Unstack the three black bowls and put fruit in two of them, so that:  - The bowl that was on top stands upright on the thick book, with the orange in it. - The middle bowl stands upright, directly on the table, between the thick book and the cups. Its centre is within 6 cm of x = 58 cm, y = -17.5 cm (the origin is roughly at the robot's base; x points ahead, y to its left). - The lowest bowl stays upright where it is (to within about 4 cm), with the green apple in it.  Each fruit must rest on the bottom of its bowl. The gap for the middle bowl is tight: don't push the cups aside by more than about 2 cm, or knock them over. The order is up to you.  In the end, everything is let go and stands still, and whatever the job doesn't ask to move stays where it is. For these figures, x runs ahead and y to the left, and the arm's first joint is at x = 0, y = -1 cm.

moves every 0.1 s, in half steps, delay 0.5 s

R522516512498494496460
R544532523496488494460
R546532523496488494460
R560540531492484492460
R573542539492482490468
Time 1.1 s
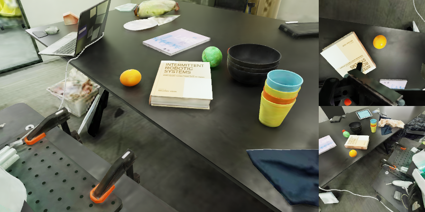C537 R478500381492596525422478558089e423414265

R583544547492480488478
R569534539492484492488
R573536541492482492500
R577538543492480490500
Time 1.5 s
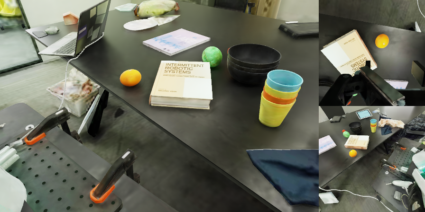C537 R482504383493597524419481555057e425413269

R587542547492478488500
R571532539492484490500
R575536541492484490500
R579538543492482490500
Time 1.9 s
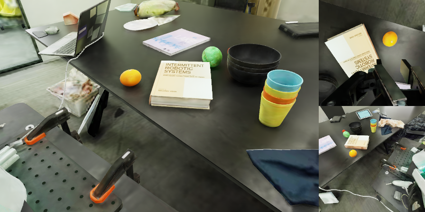C537 R490511387495598520414486549035e432411279

R587542547492478488500
R571534537494484492500
R575538541494482490500
R579540543492482490500
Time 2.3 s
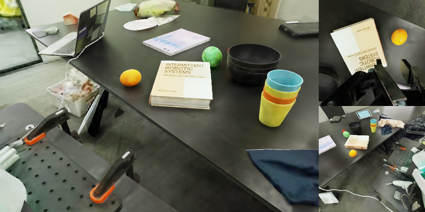C537 R499517392498599516410492542035e438411289

R587544547492478488500
R571534539494484490500
R575538541494482490500
R579540543492482490500
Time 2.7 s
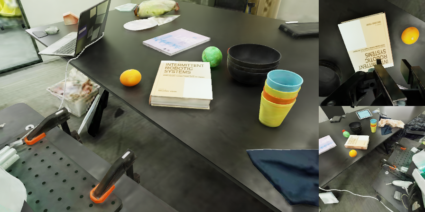C537 R507523397501599513406496535035e444412298

R589542547492478488500
R573534541494484490500
R577538543494482490500
R579540545494482490500
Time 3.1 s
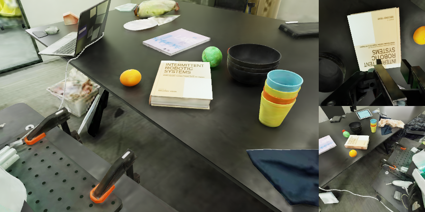C537 R516529401505599511404502527035e450414307

R589544549492478488500
R573534541494484490500
R577540543494482490500
R579544545494482488500
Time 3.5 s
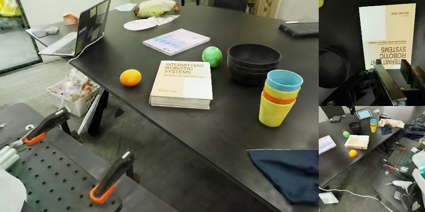C537 R524535405508599508402507520035e456418315

R589548547494480488500
R573538539494484490500
R575544539494484490500
R577548541494482490500
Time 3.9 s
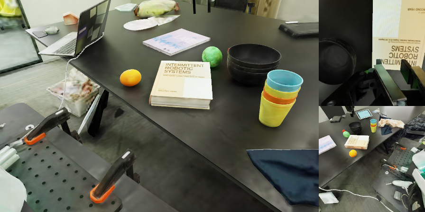C537 R533541410512599505401511511035e461423322

R581554545494482488500
R569544537496486490500
R563546535496488492500
R556544531498488492500
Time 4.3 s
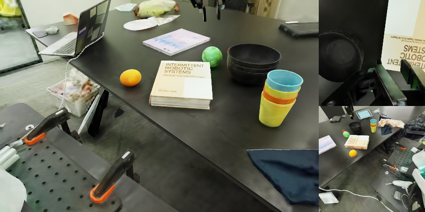C537 R541547414515599503401515504035e466429329

R554540529498490492500
R550536525498490494500
R542526521498492494500
R536522519500494496500
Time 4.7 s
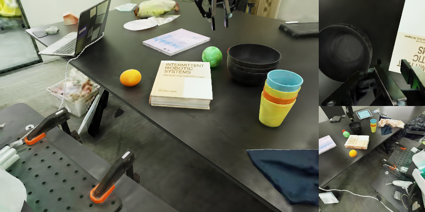C537 R548555418519598502402519497035e470436335

R532518516500494496500
R528516514500496496500
R528516514
R526516512
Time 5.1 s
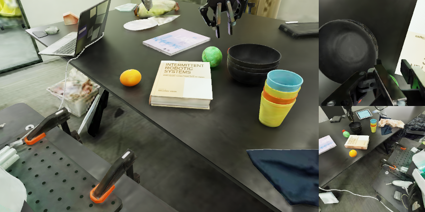C537 R553561420520598501402520493035e473441338

R526516512
R526512512
R524508512
R522502510
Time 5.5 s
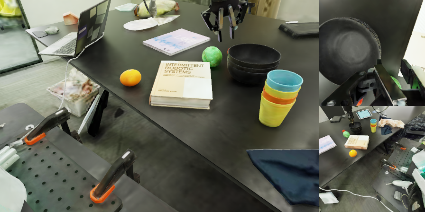C537 R554564421521598501402521492035e475444340

R520498510
R520496510
R520496510
R516498508
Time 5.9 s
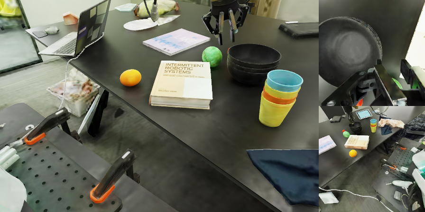C537 R555567421521598501402521493035e476446340

R510500504
R506502502
hold
hold
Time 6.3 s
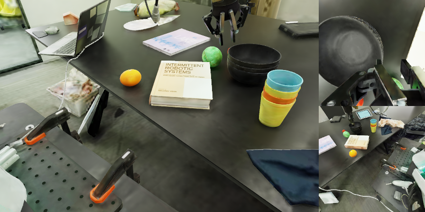C537 R556566422521598502403521492035e476446341

hold
hold
hold
hold
